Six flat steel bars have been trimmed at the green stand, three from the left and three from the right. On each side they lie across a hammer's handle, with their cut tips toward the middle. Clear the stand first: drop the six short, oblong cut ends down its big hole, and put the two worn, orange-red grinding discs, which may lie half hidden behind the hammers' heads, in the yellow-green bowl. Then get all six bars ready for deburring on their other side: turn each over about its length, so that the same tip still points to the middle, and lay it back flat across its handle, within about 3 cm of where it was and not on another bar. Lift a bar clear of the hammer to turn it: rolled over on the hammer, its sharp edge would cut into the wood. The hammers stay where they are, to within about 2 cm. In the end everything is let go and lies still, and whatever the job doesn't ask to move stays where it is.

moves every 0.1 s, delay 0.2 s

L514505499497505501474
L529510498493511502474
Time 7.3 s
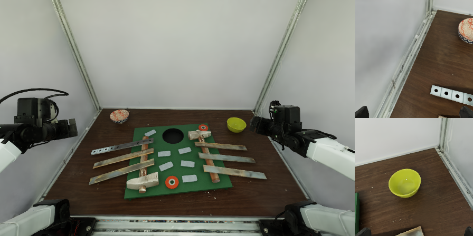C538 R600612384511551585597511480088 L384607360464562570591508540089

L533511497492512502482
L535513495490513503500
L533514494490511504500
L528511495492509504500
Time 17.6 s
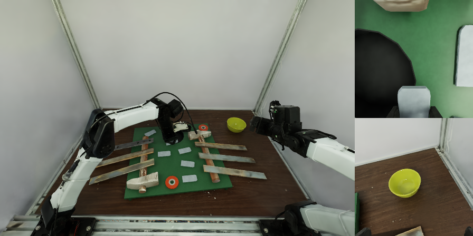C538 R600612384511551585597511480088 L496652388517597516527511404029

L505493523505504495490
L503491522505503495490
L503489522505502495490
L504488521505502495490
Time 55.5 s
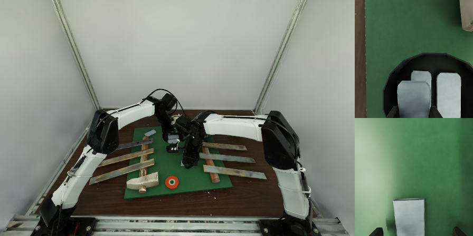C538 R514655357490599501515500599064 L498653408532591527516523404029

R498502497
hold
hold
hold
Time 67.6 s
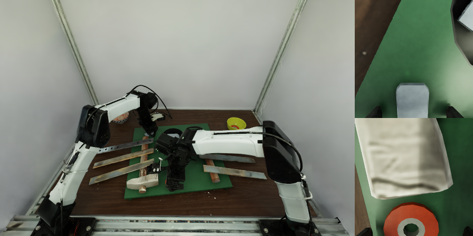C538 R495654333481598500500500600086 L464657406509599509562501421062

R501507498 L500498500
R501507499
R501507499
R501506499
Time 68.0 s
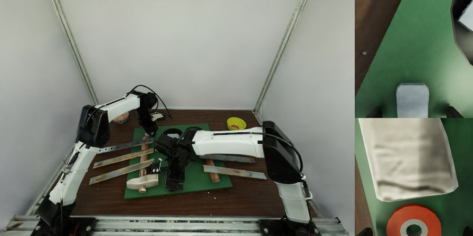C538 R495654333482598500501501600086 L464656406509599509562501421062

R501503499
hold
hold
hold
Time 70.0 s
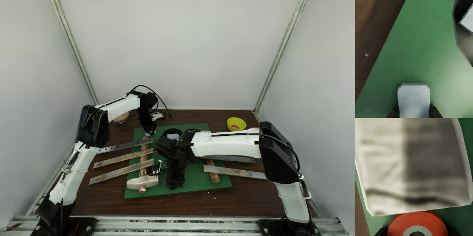C538 R495656332483599499501501600056 L465656407510599510562502421029

R528440532502509503490 L512439497510504495490
R535445538503511504490 L524442493511509494490
R536452540503511504490 L536448492512513493490
R526464527503507504490 L531458493510511495490
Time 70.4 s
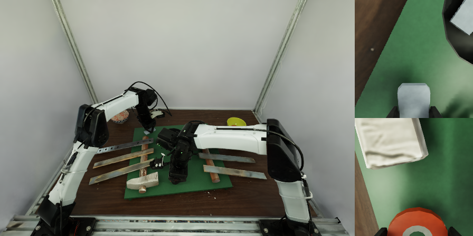C538 R501647338485599499508503600056 L465649406511599513560503420029

R527474524502506502490 L533466494510512495490
R530478524502506502490 L535469497511512494490
R536478530502508502490 L540473497511514493490
R529476525503506502490 L534473499510511493490
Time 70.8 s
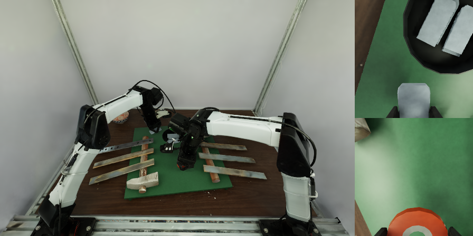C538 R508642347484599501517502598056 L474647402513598514550506414029

R529475527504507503490 L536479498510512493490
R529477526504506503490 L537485499509512493490
R534479530504508502490 L542491498509514493490
R528479526504506503490 L535493497507511494490
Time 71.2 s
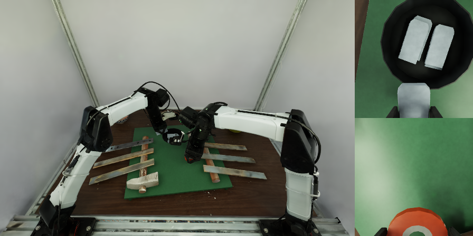C538 R517641355484599502526502597056 L484646400518597518540510409029

R529479528504507503490 L532505497505510495490
R529480527504506503490 L528517498503509497490
R533480532505507503490 L527529498501508498490
R527481526505506503490 L522525498500507498490
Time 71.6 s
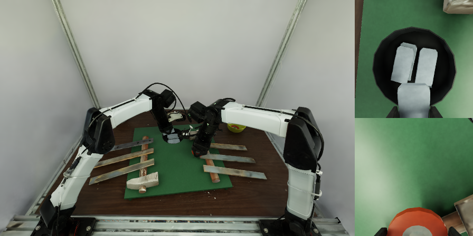C538 R525640363484599504535502594056 L493646399523595522531514406029

R528481527505506503490 L517516498500505498490
R527481528505506503490 L511503499501503497490
R530481533506507503490 L509494502501502496490
R525480528506506503490 L508494501501501497490
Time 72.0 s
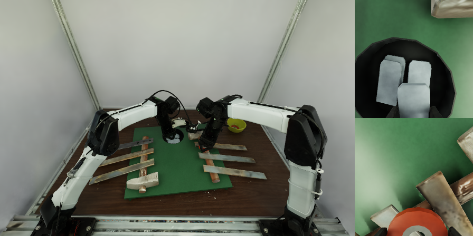C538 R534641371485599505543502590056 L496654398522595520526514404029

R526481530506506503490 L507492501501501497490
R525482531506506503490 L507492501501501497490
R529483537506507503490 L506493502501501497490
R522483533506506503490 L506493502
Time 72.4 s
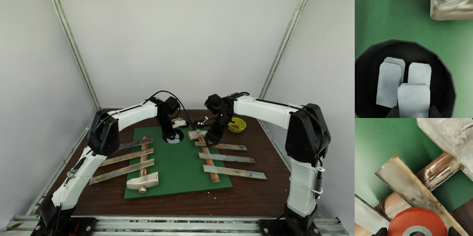C538 R543641378485599506550502586056 L497654398523595519525513404029

R523484536506506502490 L504494502
R522488536505506502490 L502498501
R527492540505507502490
R523492532504506501490
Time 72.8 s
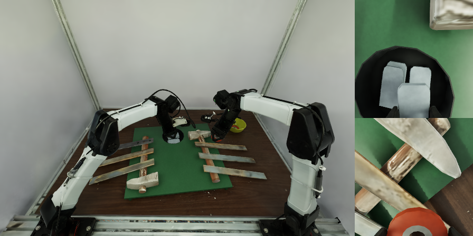C538 R550639386485598510557501582056 L498652398526595520525514404029

R526491533504507501490
R524490535505507501490
R529490540505508501490
R525491532504506501490
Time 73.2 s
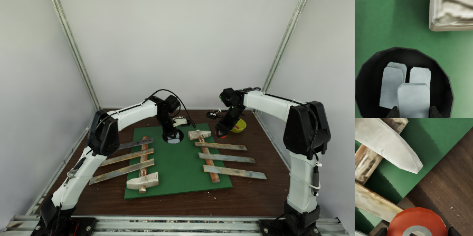C538 R558640394485598512564500576056 L498652398526594520525514404029

R528493532504507501490
R528493531504506501490
R531492537504508501490
R524491530504506500490
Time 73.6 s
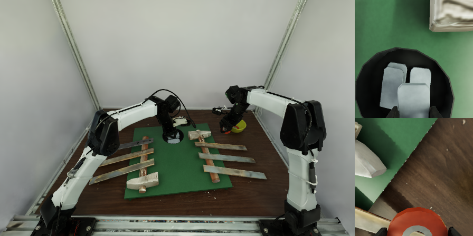C538 R566641402486598514571500571056 L498652398526594520525514404029

R528493530503507500490
R529494529502507500490
R533494536503509500490
R528494527503507500490
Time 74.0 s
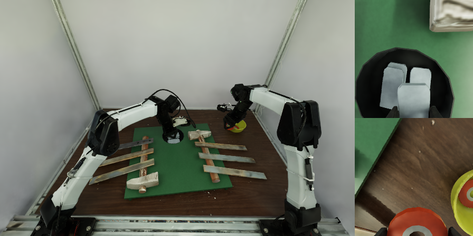C538 R573643411486598517576499565056 L498652398526594520525514404029

R531497525502508500490
R531497525501508500490
R534497534503510500490
R527497526502508500490
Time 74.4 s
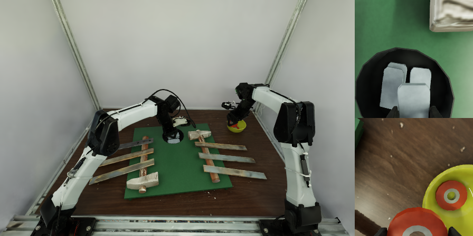C538 R582644420488597519581499559056 L498652398526594520525514404029

R528502519500508500490
R525502516500508500490
R519497515502506500490
R514504509500505500490
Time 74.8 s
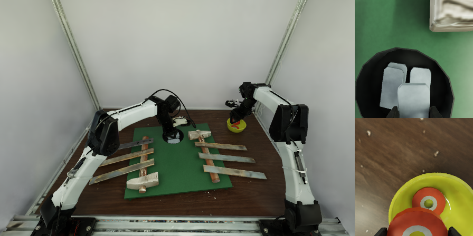C538 R588648427489597520584499554056 L498652398526594520525514404029

R511508504498503499490
R508509504
R507505504
R507503503500502499490
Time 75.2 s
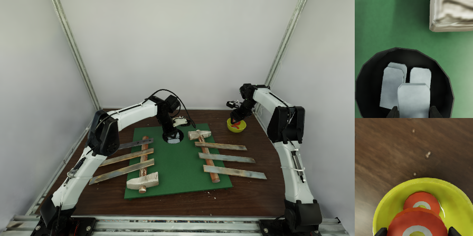C538 R591653429489598518586500552056 L498652398526594520525514404029

R508502504
R508505504
R507508504500502499490
R508510503
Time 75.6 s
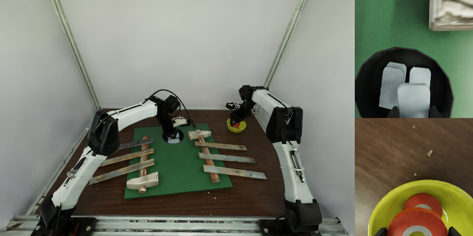C538 R591654429489598518586500552056 L498652398526595520525514404029

R507509504499502499490
R507508504
R507504504
R507498505
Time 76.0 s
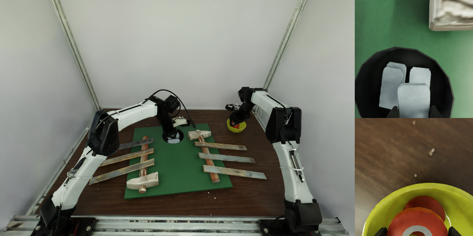C538 R591657429489598516586501551056 L498652398526595520525514404029

R507493506502502499490
R507492506502502499490
R507492506502502499490
R507493504
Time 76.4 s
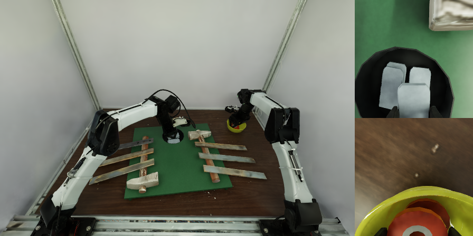C538 R591660429489598514586502551056 L498652398526595520525514404029

R507495501
R506498500
R504498500
hold
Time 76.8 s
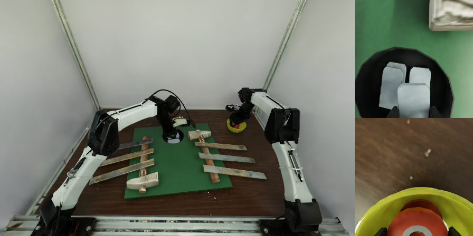C538 R592658430490598516587501550056 L498652398526595520525514404029

hold
R499502499
R499502499
hold
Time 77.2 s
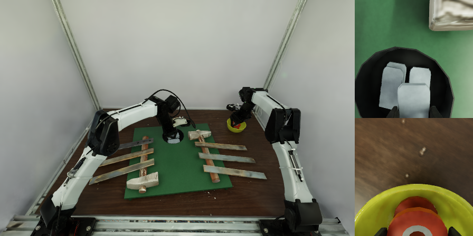C538 R593657430490598516587500550056 L498652398526595520525514404029

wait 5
R499501500500500500514 L500500500500500500518
R499501500500500500508 L500500500500500500518
R499501500500500500507 L500500500500500500517
hold
hold
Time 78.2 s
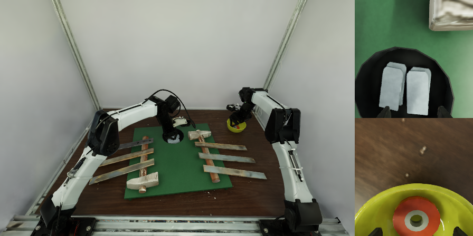C538 R593658430490598516587501550064 L498652398526595520525514404046

hold
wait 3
R500477502505500501500 L506484488500502493500
R500455504509500501500 L512469476500503487500
R493444497512498503481 L516460467500505481500
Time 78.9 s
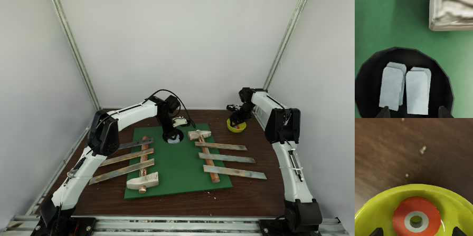C538 R593658430490598516587501549064 L498653398526595520525513404046

R485430491514497505481 L526440468504506475500
R480426486515496507488 L529441464503506473500
R473429487518495509500 L532448468503506473500
R465442484518493511500 L529456472503505473500
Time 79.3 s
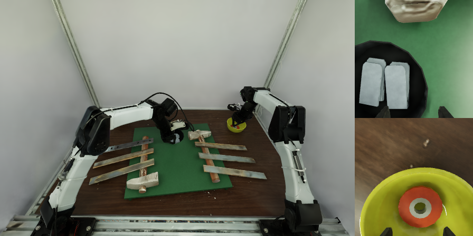C538 R592649426489598519587500550046 L500649388537592517522509403046

R460455479517493512500 L527458474502504474500
R458457480518492513500 L526457474503504473500
R458455482520492514500 L528453473503505472500
R459453484521492514500 L529452473503505472500
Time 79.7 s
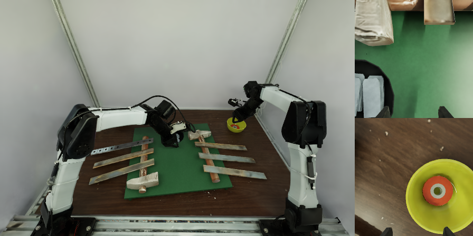C538 R585640418482595527585501553046 L504646379550585515519505402046

R459453483522492515500 L529452473503505471500
R458454482521492515500 L528453472503505472500
R457457480521492515500 L526454471503505472500
R457457480521492515500 L526453472503506472500
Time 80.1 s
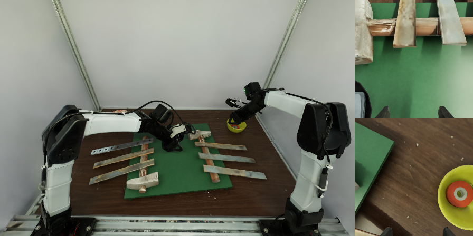C538 R576633410472589537581502558046 L509642370565575513516503401046

R457458479520492515500 L526452472503506471500
R458458479520492515500 L525452472503506471500
R468463488517494513500 L520456480503504477500
R479469496513496510500 L520455479503505476500
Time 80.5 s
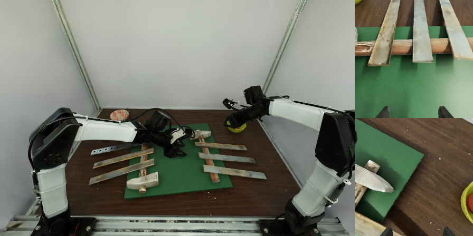C538 R564626399459578547577502564046 L515639360579560510512500401046

R488475504510498507500 L519454479503505476500
R492480505507498505500 L517457476503505476500
R492483502505498504500 L516458477503505478500
R493484501505497504500 L515463486503504482500
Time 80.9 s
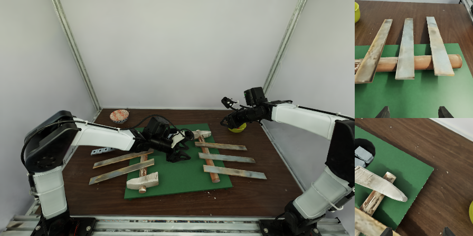C538 R560622398455573552576501565046 L519636354587548507509499400046

R494485501505498503500 L512468493503502486500
R495486500504498502500 L509474498502502489500
R497490500503499501500 L507483498501501492500
R498495499 L506489497501502493500
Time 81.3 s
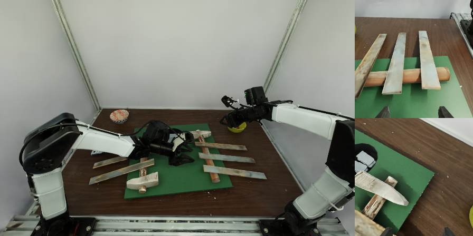C538 R559620399452570553575501566046 L522632351592539507508500400046

L506495496500502495500
L507499496500502496500
L506500496499502496500
L505498496499502497500
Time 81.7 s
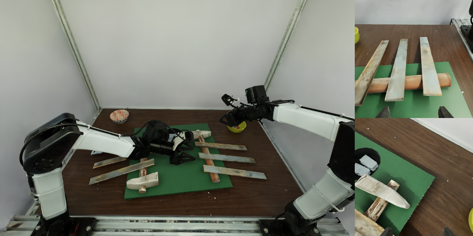C538 R558618399451569554575501567046 L523631352593536507507501400046

L503495497499501497500
L503493497499501497500
L503493497499501497500
L503493497499501497500
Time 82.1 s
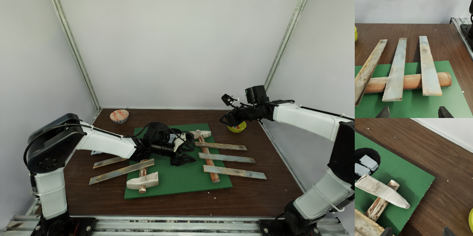C538 R558618399451569554575501567046 L524633351593537507507501400046

L503494497499501497500
L502495498
L501497498
hold
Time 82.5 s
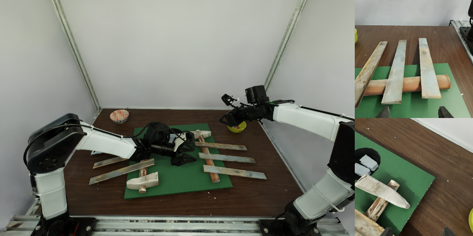C538 R558618399451569554575501567046 L524631351594534507507500400046

hold
hold
hold
hold
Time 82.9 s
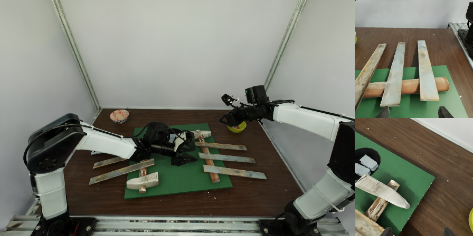C538 R558618399451569554575501567046 L525631351594534506506499400046

L500500500522507501500
L500500500543514502500
L500500500562520502500
L500500500573524503500
L500500500578525503500
L500500500580526503500
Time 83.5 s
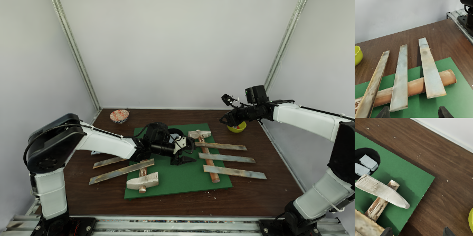C538 R558618399451569554575501566046 L525630351594533506492540409046

L500500501581527503500
L500500500582527503500
L506513495561519500500
L512525490540512497500
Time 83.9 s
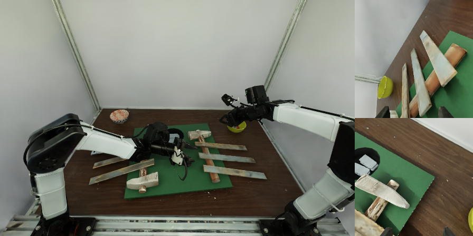C538 R558618399452569554575501566046 L525629350595531505475585453046

L512527490521506496500
L513531490511502495500
L513521495508499493500
L514514498507498491500
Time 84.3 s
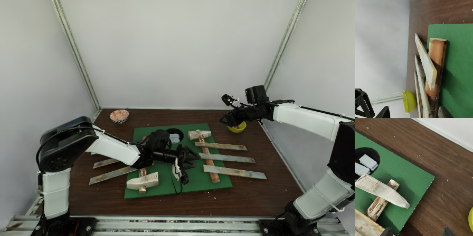C538 R558618398452569554575501566046 L528639344595530501470595492046

L514509501505497494500
L513502504504497495500
L515496508503496496500
L517494510502496497500
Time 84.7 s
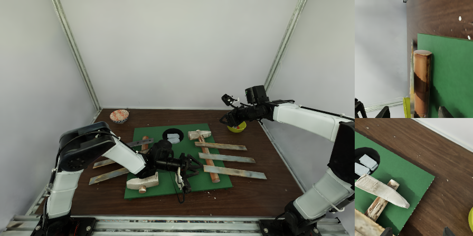C538 R558618398452569554575501566046 L531645341597525501475597497046

L516494511502496498500
L516493511501496498500
L515494511501496498500
L515497510501496499500
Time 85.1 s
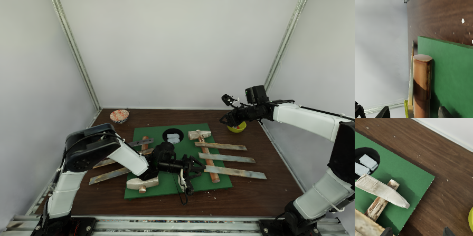C538 R558618398452569554575501566046 L534645341597523500477597498046

L513498509501496499500
L513497509501497499500
L514496510501497499500
L513495511500497499500
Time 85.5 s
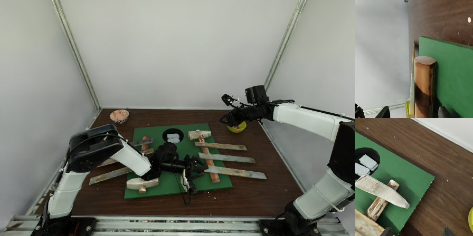C538 R558618399452569554575501566046 L537646341597523501477597498046

L510495510500496499500
L507497508500496500500
L506497508500496500500
L505497508500497500500
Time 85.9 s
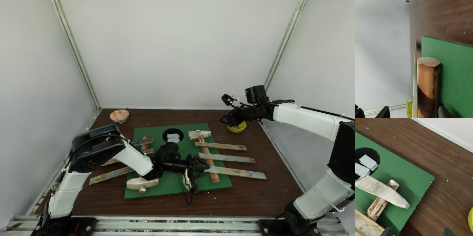C538 R558618399452569554575501566046 L538645341598522501478598498046

L505497509500497500500
L504497508
L503500506
L500502504
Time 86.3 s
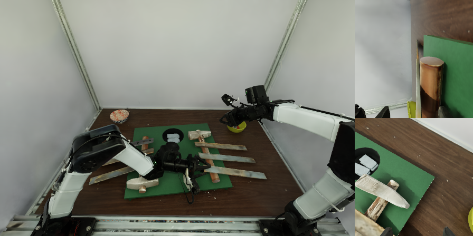C538 R558618399452569554575501566046 L540644342598521502479598499046

L499503502
L499502501
hold
hold
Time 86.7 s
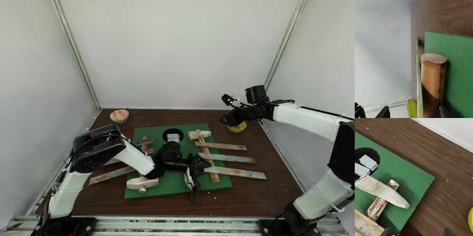C538 R558618399452569554575501566046 L540644343597522504478598498046

hold
L500499501500500500460
L500499501500500500460
L500500501500500500469
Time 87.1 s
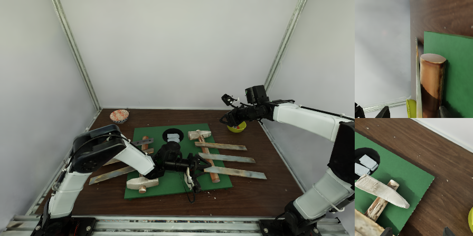C538 R558618399452569554575501566046 L540645343597522504478597498032

L501496501
L501495500
L501495500
L501479501
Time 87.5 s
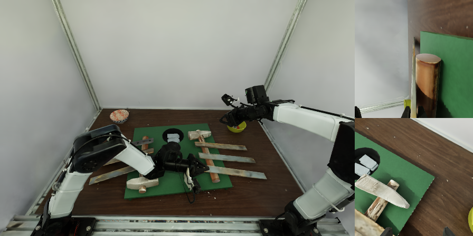C538 R558618399452569554575501566046 L540646343597524504476597497005

L501463501
L500450501
L500439500
L499436500494498496496
L501435500488496494496
L502441501467491491496
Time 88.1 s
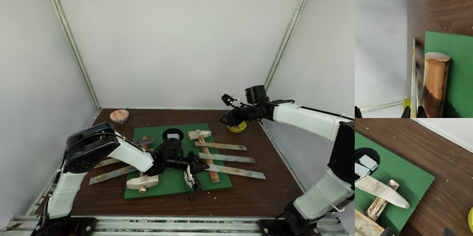C538 R558618399452569554575501566046 L539641343595530503471595493005

L504445501450486489496
L504449501436482488496
L504452500428480487496
L503453500424479487496
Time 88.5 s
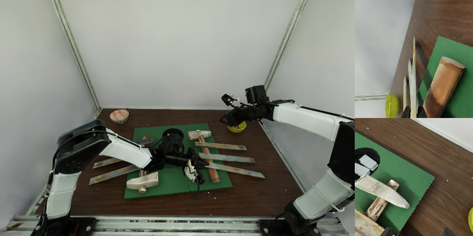C538 R558618399452569554575501566046 L539638344595532504474584453005

L503455499421479487496
L503457498420479488496
L503458498419479488496
L503458496419480488496
